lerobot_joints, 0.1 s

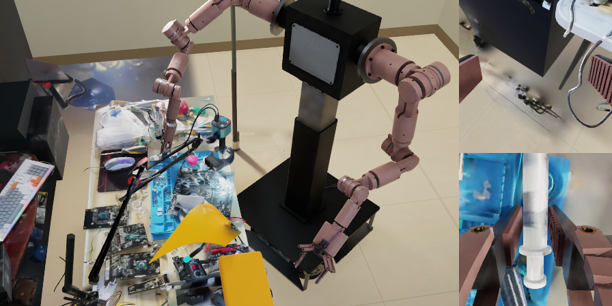R joints -53 60 49 -65 39 71 62, 539 -397 29, 23 -12 -97, -47 -88 0, 23. L joints -82 -99 94 -98 18 42 -25, 583 443 82, 75 0 -67, 1 -100 1, 81. Torso joints 197. Base. Camera 1385 921 1512, -50 -52 -69, -73 69 0
{"right_j1.pos": -52.5, "right_j2.pos": 60.1, "right_j3.pos": 48.6, "right_j4.pos": -65.2, "right_j5.pos": 39.5, "right_j6.pos": 71.3, "right_j7.pos": 62.3, "right_grip.pos": 28, "left_j1.pos": -81.8, "left_j2.pos": -98.9, "left_j3.pos": 93.8, "left_j4.pos": -98.4, "left_j5.pos": 18.3, "left_j6.pos": 42.5, "left_j7.pos": -24.7, "left_grip.pos": 100, "t1.pos": 197.4, "forward.pos": 0.0, "left.pos": 0.0, "turn_left.pos": 0.0}

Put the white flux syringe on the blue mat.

{"right_j1.pos": -52.6, "right_j2.pos": 60.1, "right_j3.pos": 48.6, "right_j4.pos": -65.2, "right_j5.pos": 39.5, "right_j6.pos": 71.1, "right_j7.pos": 62.2, "right_grip.pos": 41, "left_j1.pos": -81.8, "left_j2.pos": -98.9, "left_j3.pos": 93.8, "left_j4.pos": -98.4, "left_j5.pos": 18.3, "left_j6.pos": 42.5, "left_j7.pos": -24.7, "left_grip.pos": 100, "t1.pos": 197.4, "forward.pos": -0.1, "left.pos": 0.0, "turn_left.pos": 0.0}
